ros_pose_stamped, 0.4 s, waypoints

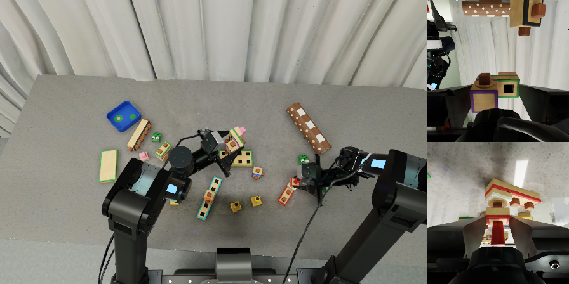R 313 -247 58, 11 68 -72, -99 15 0, 31. L 396 -24 229, 50 -87 -1, 87 50 1, 63. Camera 55 30 936, 43 1 -90, -1 -100 -2
right_pose: {position: {x: 0.3129, y: -0.2471, z: 0.0577}, orientation: {x: -0.603, y: 0.705, z: 0.243, w: 0.282}}
right_gripper: {position: 0.0308}
left_pose: {position: {x: 0.3963, y: -0.0235, z: 0.2293}, orientation: {x: 0.358, y: 0.612, z: -0.349, w: 0.613}}
left_gripper: {position: 0.0631}

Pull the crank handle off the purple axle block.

right_pose: {position: {x: 0.3115, y: -0.2508, z: 0.0534}, orientation: {x: -0.602, y: 0.709, z: 0.242, w: 0.276}}
right_gripper: {position: 0.0000}
left_pose: {position: {x: 0.3964, y: -0.0235, z: 0.2295}, orientation: {x: 0.359, y: 0.612, z: -0.348, w: 0.613}}
left_gripper: {position: 0.0230}
